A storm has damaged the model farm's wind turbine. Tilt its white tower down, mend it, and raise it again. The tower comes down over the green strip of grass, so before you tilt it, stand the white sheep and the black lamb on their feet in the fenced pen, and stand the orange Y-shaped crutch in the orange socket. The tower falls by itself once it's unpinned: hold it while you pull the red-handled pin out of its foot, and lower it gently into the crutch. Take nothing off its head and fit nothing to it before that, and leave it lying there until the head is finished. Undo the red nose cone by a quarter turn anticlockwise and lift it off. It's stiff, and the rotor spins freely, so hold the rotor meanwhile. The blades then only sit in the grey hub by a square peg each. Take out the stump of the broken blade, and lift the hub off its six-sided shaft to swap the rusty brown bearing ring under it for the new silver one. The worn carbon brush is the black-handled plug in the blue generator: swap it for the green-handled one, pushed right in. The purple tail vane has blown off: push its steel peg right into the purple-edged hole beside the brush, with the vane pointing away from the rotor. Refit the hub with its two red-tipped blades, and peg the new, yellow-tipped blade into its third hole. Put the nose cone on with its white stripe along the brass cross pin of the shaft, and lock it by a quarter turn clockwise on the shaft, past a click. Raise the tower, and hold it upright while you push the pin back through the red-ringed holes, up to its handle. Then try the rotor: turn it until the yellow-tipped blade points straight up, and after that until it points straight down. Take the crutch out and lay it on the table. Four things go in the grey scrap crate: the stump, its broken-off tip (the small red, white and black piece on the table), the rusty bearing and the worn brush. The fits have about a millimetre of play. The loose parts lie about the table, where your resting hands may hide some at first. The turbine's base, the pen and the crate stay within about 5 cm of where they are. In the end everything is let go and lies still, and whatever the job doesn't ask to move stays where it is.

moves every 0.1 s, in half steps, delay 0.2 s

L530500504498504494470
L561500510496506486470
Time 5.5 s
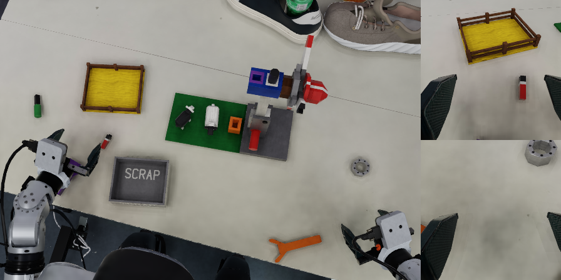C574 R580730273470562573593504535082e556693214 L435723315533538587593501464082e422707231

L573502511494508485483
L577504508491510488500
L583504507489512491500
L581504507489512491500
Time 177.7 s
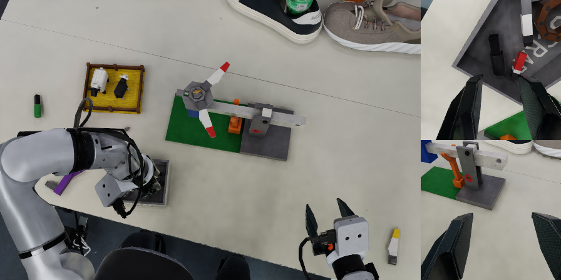C574 R553701277481535592598501520054e548694195 L473726291516599498450509586033e436649282

L547468475480480472500
L562480477480476466500
L569482479482472463512
L571476481484472463512
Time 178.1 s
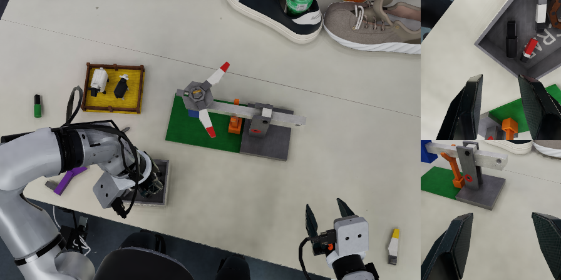C574 R553701277481535592598501520054e548694195 L477718288525597492444521580033e433646279

L567468486486470462507
L565464489488470462500
L559456494488468462500
L555452496488468464500
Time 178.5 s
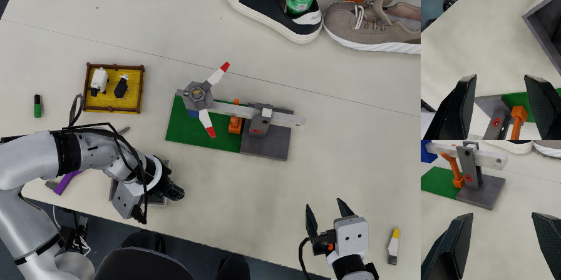C574 R553701277481535592598501520054e548694195 L488715285546588490438540567045e432648279

L549448503488466464500
L545446504488468464500
L537442513489466466500
L531440516489466466500
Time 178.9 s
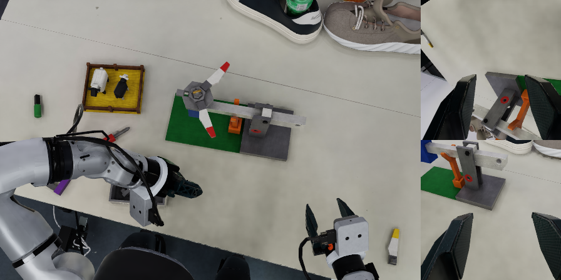C574 R553701277481535592598501520054e548694195 L497708285565576496436557551045e428649278

L523438523489464468500
L517438526491464467500
L510438530491464467500
L503438534491466467500
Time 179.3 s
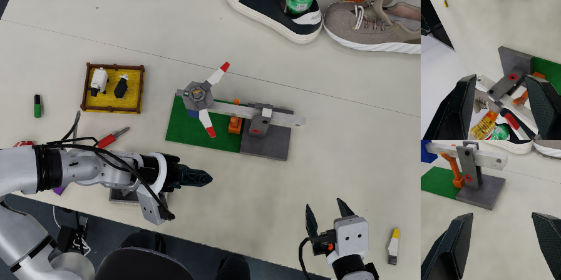C574 R553701277481535592598501520054e548694195 L501699289577563507439572533045e424650275

L494440541492464469500
L489442542492464471500
L482446546490464472500
L476448550490464472500
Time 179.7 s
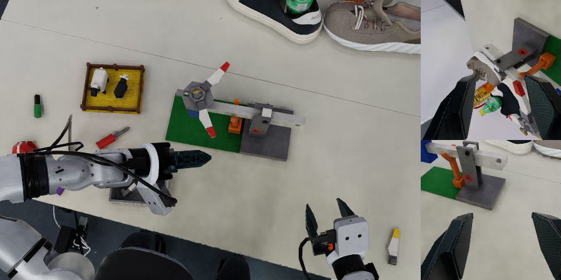C574 R553701277481535592598501520054e548694195 L500689296584550523446583516045e420650272

L467454554490462472500
L462458558490462472500
L457464555491464475500
L461472548492468479500
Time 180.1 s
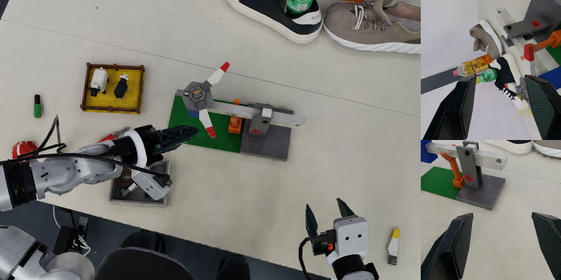C574 R553701277481535592598501520054e548694195 L495682306583539540458591499045e416651268

L467478540495474483500
L473482532496480485500
L476486527496484486500
L479490522497486490500
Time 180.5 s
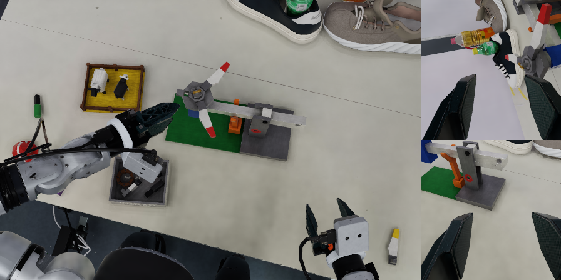C574 R553701277481535592598501520054e548694195 L488679314578533553469594487045e414652265

L484492517498490492500
L485492514498490492500
L487492514498492492500
L487494514498492494500
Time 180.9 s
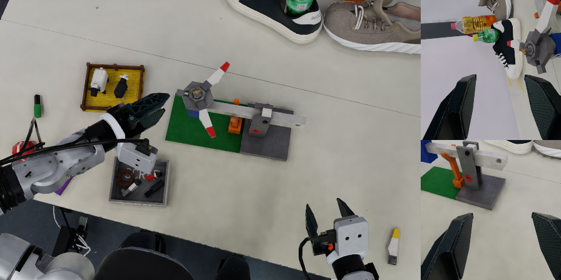C574 R553701277481535592598501520054e548694195 L484678317575530559475595483045e413653264

L487494514498492494500
L491494511498494494500
L493494506
L497494503
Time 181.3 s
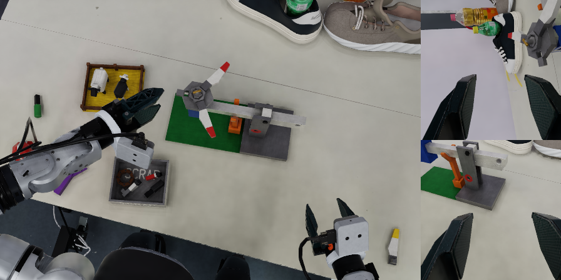C574 R553701277481535592598501520054e548694195 L482678320573530562478596480045e413653263

L501494502
L501494502
L501494502
L500494500
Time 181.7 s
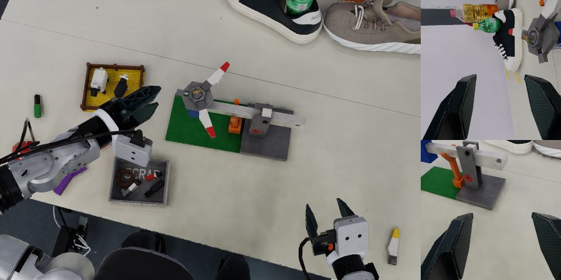C574 R553701277481535592598501520054e548694195 L481678320572529563479596479045e412653263

L502494499
L502496499
hold
hold
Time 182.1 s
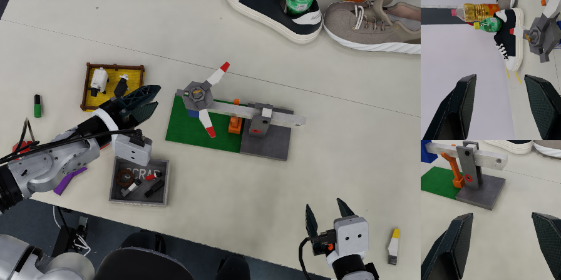C574 R553701277481535592598501520054e548694195 L481677320572529563480596479045e412653263

hold
L476500519497486495500
L453502540492474488500
L456502537492476488500
L450510536490474486500
L440516539488470485500
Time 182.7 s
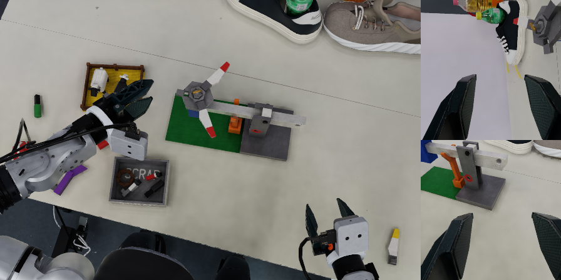C574 R553701277481535592598501520054e548694195 L477677324568527568486596476045e412654262

L447516535489474489500
L445518536489474489500
L438522538488470487500
L448520531489474489500
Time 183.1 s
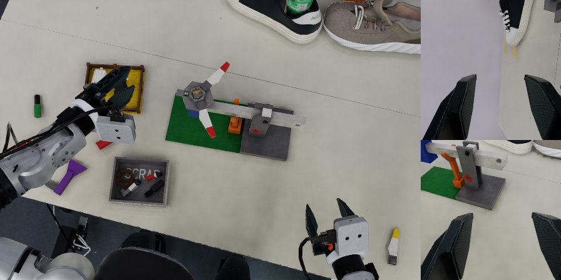C574 R553701277481535592598501520054e548694195 L468679330559526577498595469045e411654261

L446522529488472487500
L438528529486470485500
L447526525489474489500
L446528523488474487500
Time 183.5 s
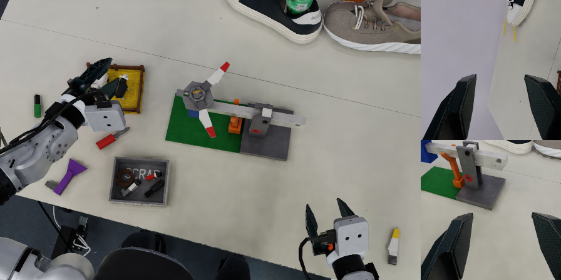C574 R553701277481535592598501520054e548694195 L458682336547527584511592464045e411655261

L438534525488470485500
L448530520488476487500
L449530518488476487500
L443536518485470483500
